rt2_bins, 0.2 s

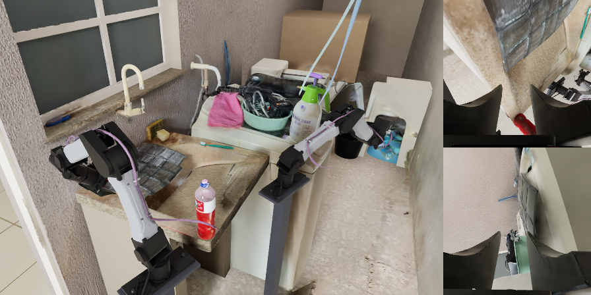R 11 -913 69, 79 -61 -10, 4 22 -98, 40. L 366 239 96, 25 -65 -71, 10 -72 69, 43. Camera -551 606 795, 61 -61 -51, -71 -71 0

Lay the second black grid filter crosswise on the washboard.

0 130 128 123 128 127 130 136 128 128 128 128 128 128 127
